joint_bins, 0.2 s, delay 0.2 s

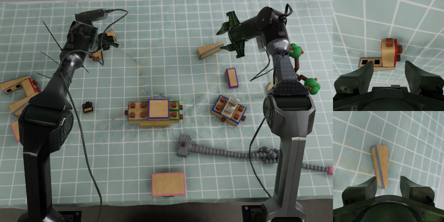R joints -1 141 -131 28 65 61, 575 -219 78, 36 40 -84, 85 23 47, 40. L joints -13 136 -121 14 55 -31, 574 218 61, 46 12 -88, -22 97 1, 58. Camera 3 -12 856, 38 -1 -93, -3 -100 0

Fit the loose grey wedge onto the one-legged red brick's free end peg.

129 132 131 129 121 125 100 128 132 128 129 123 127 146
